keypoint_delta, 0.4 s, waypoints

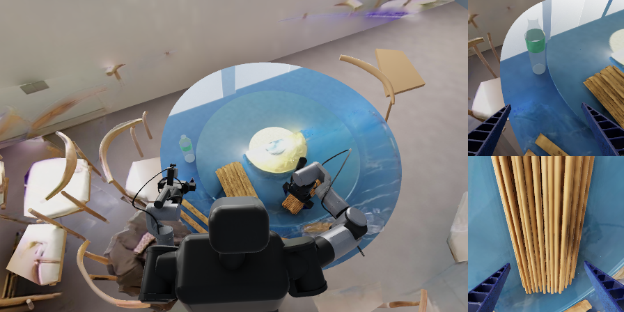R 295 1320 498, 0 100 0, 72 0 -69, 103. L -265 1157 556, 7 56 83, 100 0 -8, 103. Camera 1348, -1 86 50, 100 1 0

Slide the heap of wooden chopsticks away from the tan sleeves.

R500507500499501498500501499
